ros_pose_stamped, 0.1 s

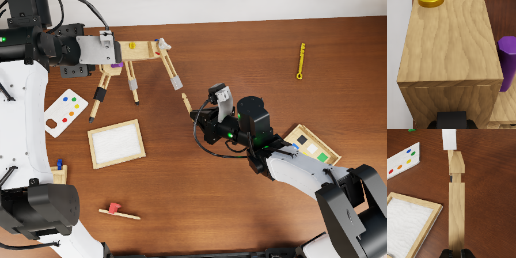R 365 12 137, 52 76 -38, 61 -64 -47, 7. L 460 227 289, 51 -34 -79, -85 -4 -53, 14. Camera 27 32 896, 37 -2 -93, -5 -100 0
right_pose: {position: {x: 0.3652, y: 0.0119, z: 0.1373}, orientation: {x: -0.810, y: -0.183, z: -0.408, w: 0.380}}
right_gripper: {position: 0.0068}
left_pose: {position: {x: 0.4600, y: 0.2275, z: 0.2891}, orientation: {x: -0.649, y: 0.688, z: -0.316, w: 0.074}}
left_gripper: {position: 0.0143}

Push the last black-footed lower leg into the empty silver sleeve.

right_pose: {position: {x: 0.3704, y: 0.0182, z: 0.1531}, orientation: {x: -0.794, y: -0.198, z: -0.423, w: 0.389}}
right_gripper: {position: 0.0000}
left_pose: {position: {x: 0.4600, y: 0.2275, z: 0.2891}, orientation: {x: -0.649, y: 0.688, z: -0.315, w: 0.074}}
left_gripper: {position: 0.0000}
